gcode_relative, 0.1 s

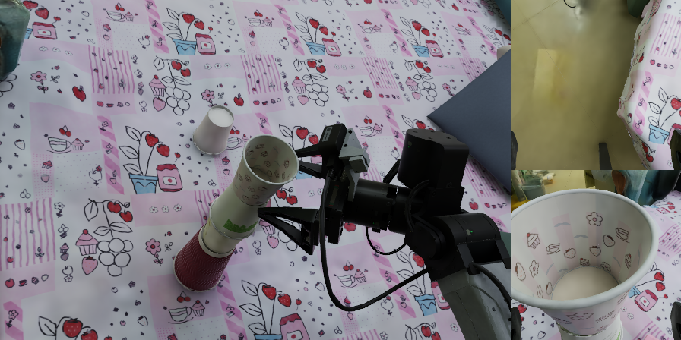R 263 -180 308, 71 57 -41, 62 -79 -3, 97. L 269 277 322, 46 1 -89, 3 -100 0, 98. Camera 76 199 846, 32 -53 -79, -50 -80 33

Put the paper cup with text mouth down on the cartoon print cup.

T1 G91 G1 X-5.4 Y-4.4 Z1.9 A0.0 B0.0 C0.0 S97.8
